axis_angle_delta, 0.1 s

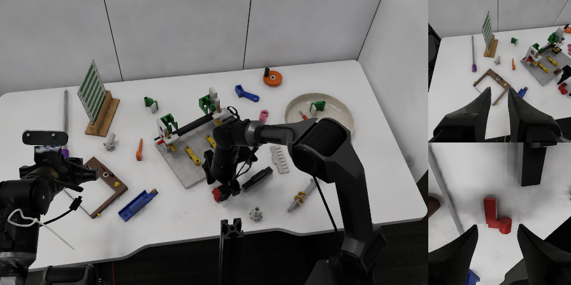R 251 -28 35, -12 13 -98, -90 -43 5, 55. L 198 283 295, 71 -10 -70, -13 -99 1, 22. Camera -291 43 1039, 57 -6 -82, -10 -99 0

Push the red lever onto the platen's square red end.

right position: -0.3 0.0 -1.4; rotation: -0.42 0.45 0.79 1.1; gripper: 5.6
left position: 0.0 0.0 0.0; rotation: -0.05 0.98 -0.19 0.1; gripper: 2.1
